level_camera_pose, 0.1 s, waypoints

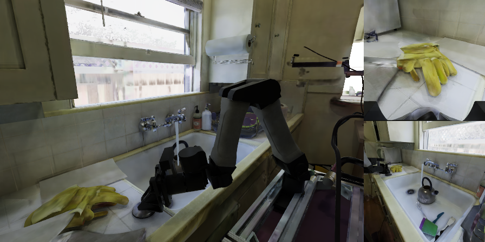R -116 375 462, -97 23 7, 7 0 100, 44. Camera 408, 0 25 97, 100 0 0
R471594366403523507507500600044

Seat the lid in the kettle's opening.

R471594366403523507507500600041
